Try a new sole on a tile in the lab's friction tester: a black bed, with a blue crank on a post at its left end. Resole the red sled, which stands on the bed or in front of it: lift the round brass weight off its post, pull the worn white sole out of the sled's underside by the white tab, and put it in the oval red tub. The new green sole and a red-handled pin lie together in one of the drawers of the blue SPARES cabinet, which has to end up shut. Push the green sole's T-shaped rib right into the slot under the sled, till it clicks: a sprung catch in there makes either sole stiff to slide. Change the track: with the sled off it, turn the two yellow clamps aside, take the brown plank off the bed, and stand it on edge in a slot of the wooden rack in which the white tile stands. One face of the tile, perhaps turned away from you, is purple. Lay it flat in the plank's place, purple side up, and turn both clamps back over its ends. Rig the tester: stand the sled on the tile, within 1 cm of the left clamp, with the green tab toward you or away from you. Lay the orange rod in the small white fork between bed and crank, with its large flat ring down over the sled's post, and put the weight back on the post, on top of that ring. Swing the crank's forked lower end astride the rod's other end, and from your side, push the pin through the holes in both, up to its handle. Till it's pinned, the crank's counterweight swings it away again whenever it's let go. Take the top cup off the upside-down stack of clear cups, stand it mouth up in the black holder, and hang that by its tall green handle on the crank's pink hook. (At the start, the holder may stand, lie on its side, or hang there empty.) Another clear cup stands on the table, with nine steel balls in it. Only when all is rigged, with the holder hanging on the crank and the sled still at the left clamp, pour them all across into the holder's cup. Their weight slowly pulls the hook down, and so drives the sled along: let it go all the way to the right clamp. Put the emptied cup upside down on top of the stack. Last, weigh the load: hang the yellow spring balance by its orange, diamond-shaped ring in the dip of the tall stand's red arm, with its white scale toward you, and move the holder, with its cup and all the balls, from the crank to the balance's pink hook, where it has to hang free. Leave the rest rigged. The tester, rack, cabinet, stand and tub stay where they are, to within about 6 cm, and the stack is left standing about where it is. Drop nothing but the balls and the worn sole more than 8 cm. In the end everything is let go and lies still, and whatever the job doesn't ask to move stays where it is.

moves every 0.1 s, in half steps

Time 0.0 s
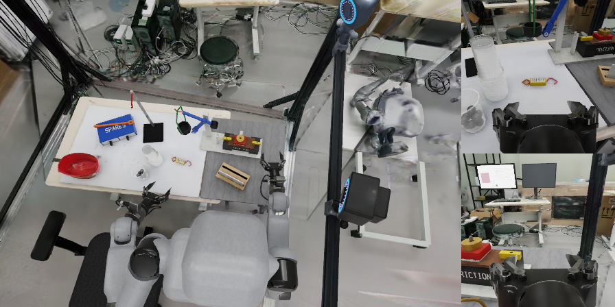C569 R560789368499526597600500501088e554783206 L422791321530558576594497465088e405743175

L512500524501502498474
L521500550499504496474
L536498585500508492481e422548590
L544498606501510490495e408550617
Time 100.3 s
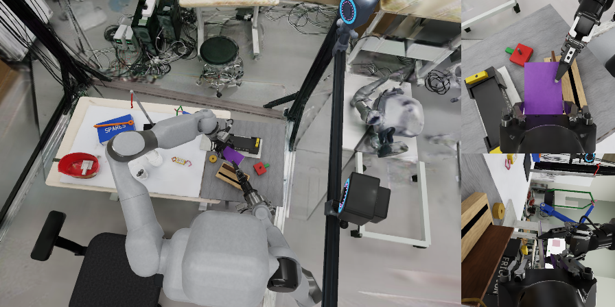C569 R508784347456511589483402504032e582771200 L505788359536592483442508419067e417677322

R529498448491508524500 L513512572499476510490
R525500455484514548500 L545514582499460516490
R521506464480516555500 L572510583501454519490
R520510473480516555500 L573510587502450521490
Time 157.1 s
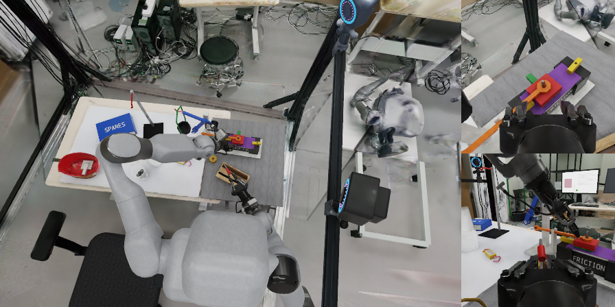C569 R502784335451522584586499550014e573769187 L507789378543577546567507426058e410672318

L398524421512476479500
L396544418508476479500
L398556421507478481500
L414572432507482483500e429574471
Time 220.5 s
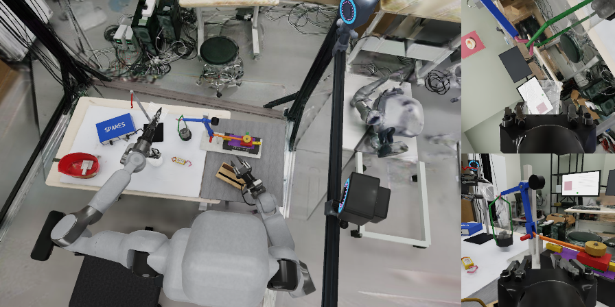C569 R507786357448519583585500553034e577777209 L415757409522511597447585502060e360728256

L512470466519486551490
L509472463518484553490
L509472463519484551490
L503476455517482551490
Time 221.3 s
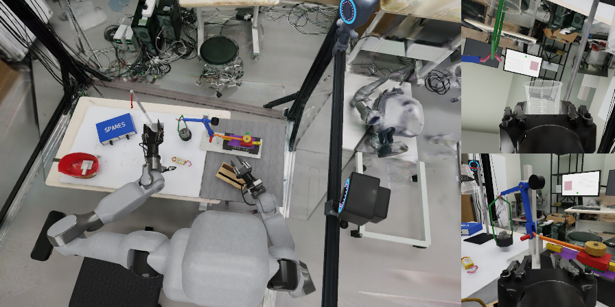C569 R507786357448519583585500553034e577777209 L408751388485495599404524487060e358724254

L460540401493466531490
L461546404489470524490
L462548408488470521490
L470536429491478516490e509532469
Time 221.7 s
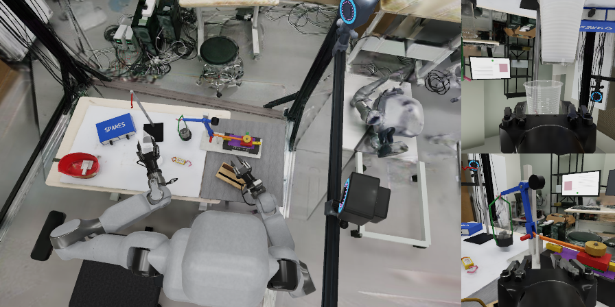C569 R507786357448519583585500553034e577777209 L399758370464496593407505465060e359727250

L480530446493484510490e510536465
L485514473496490505490
L498504491
L502496501
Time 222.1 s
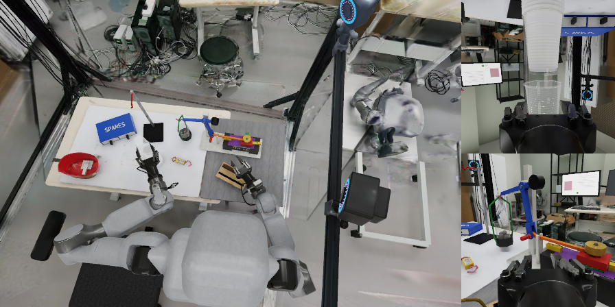C569 R507786357448519583585500553034e577777209 L397761365459497591409501459060e360732246

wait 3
L500514500501500502490
L498532499505500505490
L496566499
L496584499e534570462
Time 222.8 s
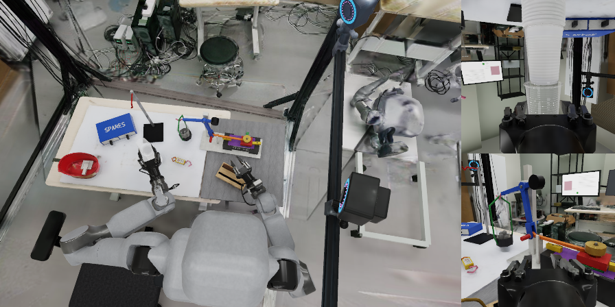C569 R507786357448519583585500553034e577777209 L398768365460494591408500460060e363738245

L496580499e536570454
L488572497
L490552499
L494544500
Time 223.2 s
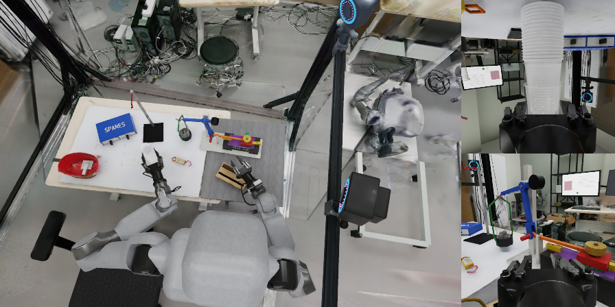C569 R507786357448519583585500553034e577777209 L397781364459494591409500459060e368748239

L498536501e525534472
L499534502e528536468
L493524496
L494510498
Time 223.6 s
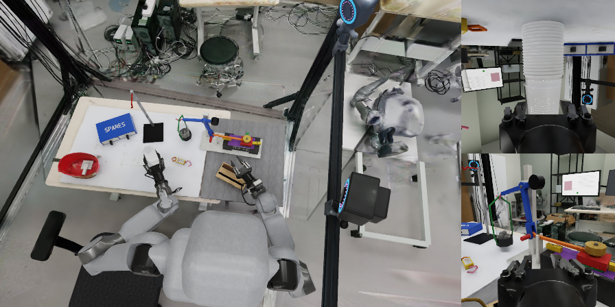C569 R507786357448519583585500553034e577777209 L397786364459495591409500459060e372753236

hold
hold
hold
L498500501500500500515
L498498501500500500515
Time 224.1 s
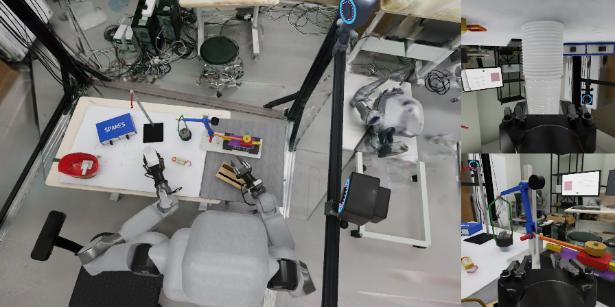C569 R507786357448519583585500553034e577777209 L397786365459494591409500459065e372753236

L498500499500500500513
L500500500
hold
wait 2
L510500478
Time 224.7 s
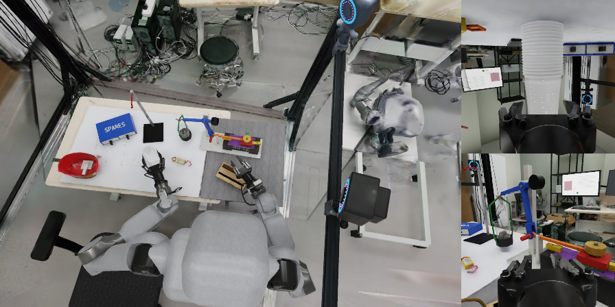C569 R507786357448519583585500553034e577777209 L397786364459494591409500459074e372753235

L520500454
L543506429493502494500
L557510417487502488500e512500435
L567516455473504471500e511504453
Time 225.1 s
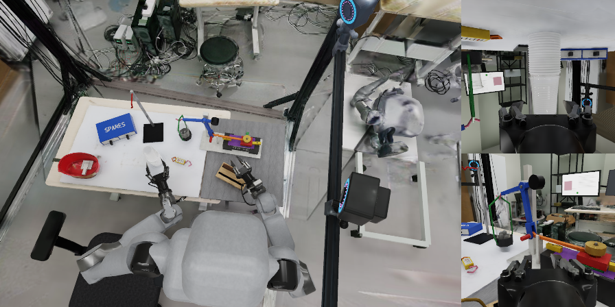C569 R507786357448519583585500553034e577777209 L405788351460504591409502460074e372752229

L564524495460504457500
L564506524463506456500
L562502532465504457500
L555502534465500457500e524536534
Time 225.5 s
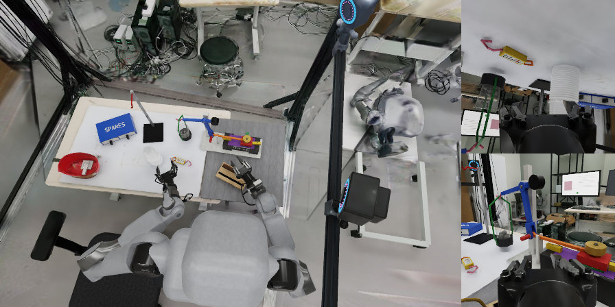C569 R507786357448519583585500553034e577777209 L417796353469544584411518458074e374755231

L552502536465496457500e538552540
L543504533465488457500
L534504533467484457500
L524508532468476460500
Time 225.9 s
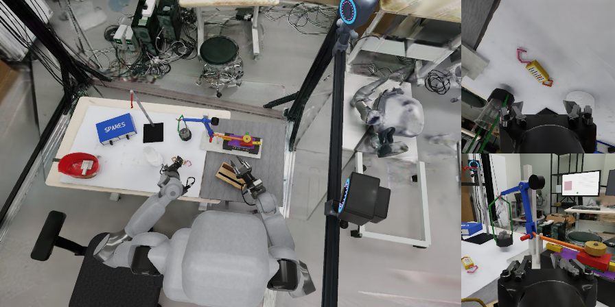C569 R507786357448519583585500553034e577777209 L427800357481573565423530444074e381763243

L515514529465470463500
L512518524464468465500
L495512526467466472500e410364641
L479514523467466478500e453400599
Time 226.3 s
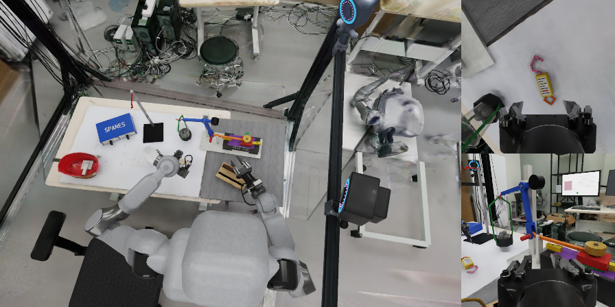C569 R507786357448519583585500553034e577777209 L431805359492592539447529420074e375751267

L494518519468466474500
L491512518476472481500
L492510514483480487500
L494506507491490493500e497480518
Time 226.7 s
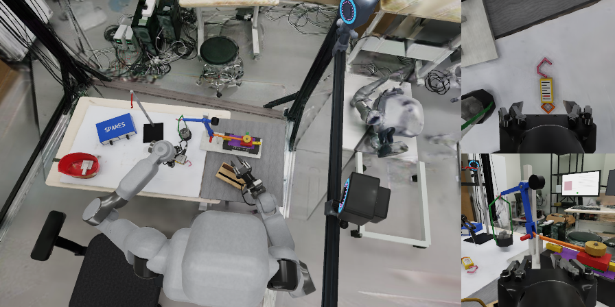C569 R507786357448519583585500553034e577777209 L431808361499597523465522409074e374745276

L495502505e496486507
L496498501
hold
hold
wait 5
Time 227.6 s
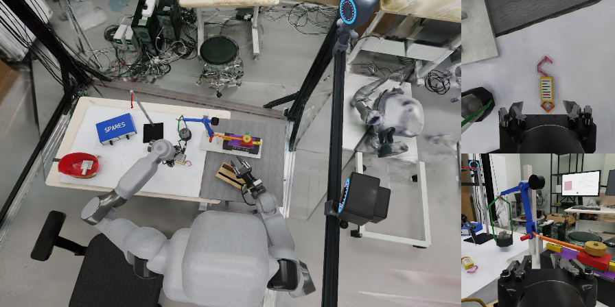C569 R507786357448519583585500553034e577777209 L431808361499597523466521408074e374743276

L500500500500500500468
L500500500500500500468
L500500500500500500477
L500500500500500500494
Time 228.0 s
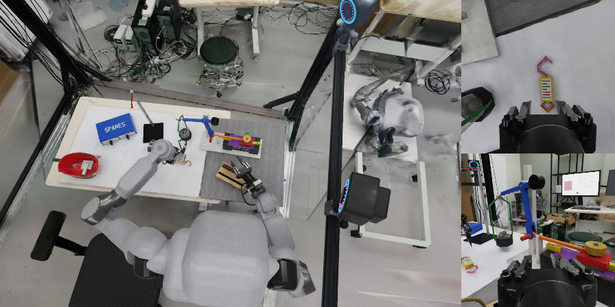C569 R507786357448519583585500553034e577777209 L431808361499597523466521408043e374743277

hold
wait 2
L498518499486498504500
L494534498473496509500
L488538505479496509500e509450563
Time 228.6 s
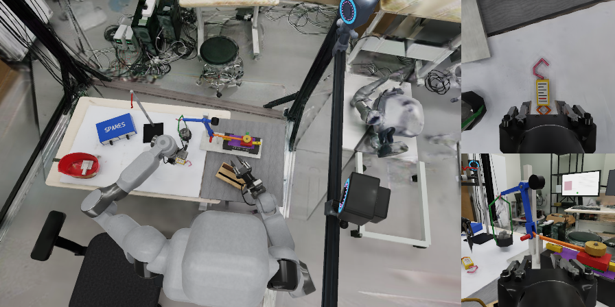C569 R507786357448519583585500553034e577777209 L431812361496599512467510406043e375738283

L487536509488498507500
L493538502493500504500
L499534504e502486515
L499520502e497482510
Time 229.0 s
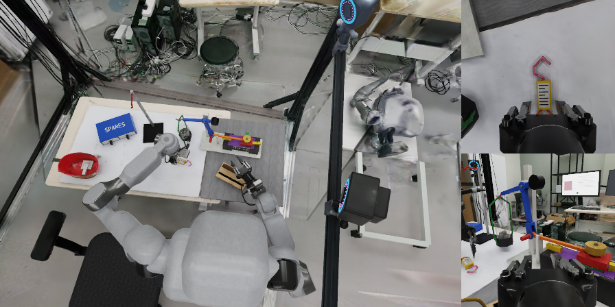C569 R507786357448519583585500553034e577777209 L430819361494600508467505406043e376735288

L492506500
hold
hold
hold
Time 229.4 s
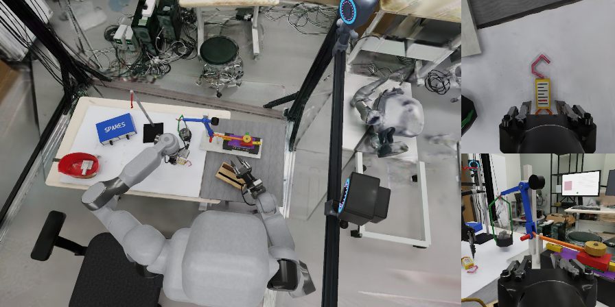C569 R507786357448519583585500553034e577777209 L429819361494600508467505406043e376734288

L499500502500500500460
L499500502500500500460
L499500502500500500469
L499500502500500500475
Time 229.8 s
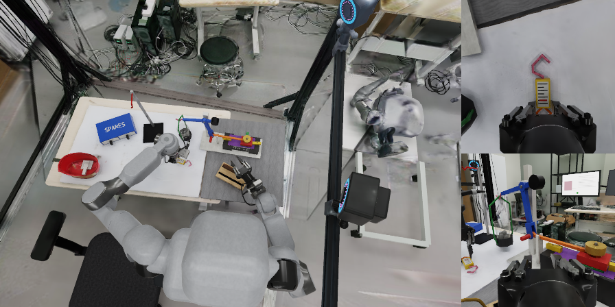C569 R507786357448519583585500553034e577777209 L429819361494600508467505406026e375734288

L500500500500500500475
L502500501500500500475
L502476501
L502454501
L513426512516504501490
L523412521532508503490e467442491
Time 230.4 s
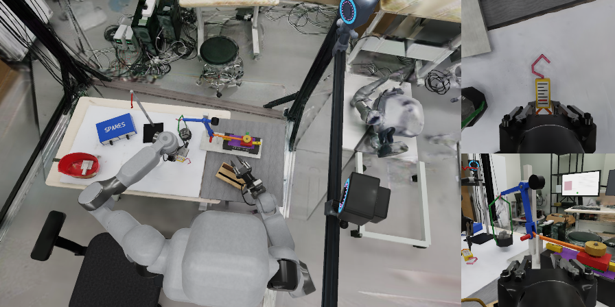C569 R507786357448519583585500553034e577777209 L430809363493599514467511406026e373731288

L542410529549516504490e464440481
L548412530560520507490
L555418524562520507490
L560420521560520507490
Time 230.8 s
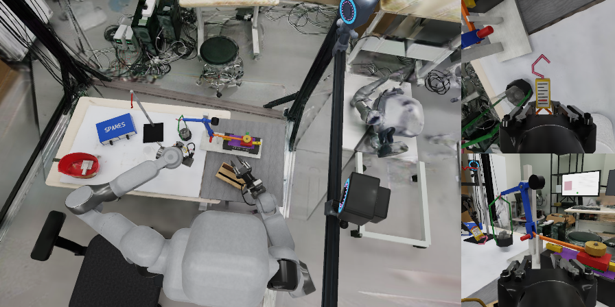C569 R507786357448519583585500553034e577777209 L438790373492583556455547424026e368724283

L555424520560520507490
L549424518560518507490
L536430512557516510490
L530434511557514512490
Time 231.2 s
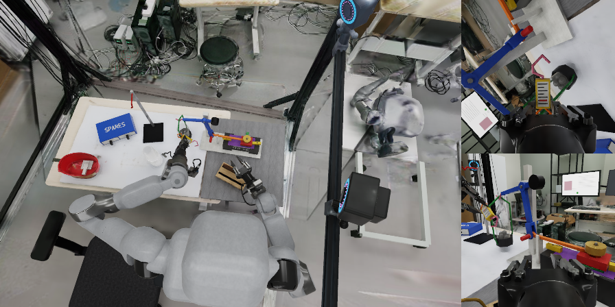C569 R507786357448519583585500553034e577777209 L445772380495548588443570458026e368733275

L510438509558510517490e510578430
L498444506555508518490e512576422
L476450504554504522490
L460452503555500526490
